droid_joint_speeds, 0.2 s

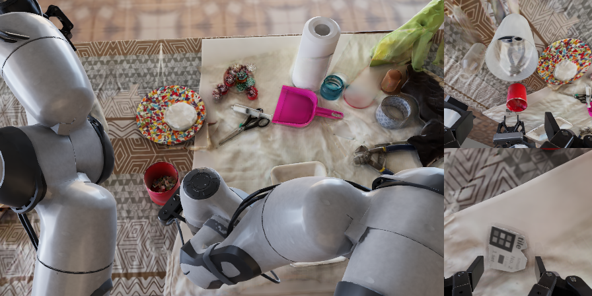R joints 62 14 -9 -144 8 156 -8, 279 65 26, -3 -1 -100, 79 -61 -2, 67. L joints 163 -53 -111 -54 -58 56 -18, 614 381 324, -31 -35 -88, 73 -68 1, 88. Camera -16 44 1112, 45 -2 -89, -5 -100 0

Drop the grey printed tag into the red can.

[0.01, 0.08, 0.00, 0.02, 0.01, 0.06, 0.00, 0.24, 0.00, 0.00, 0.00, 0.00, 0.00, 0.00, 0.00, 0.00]
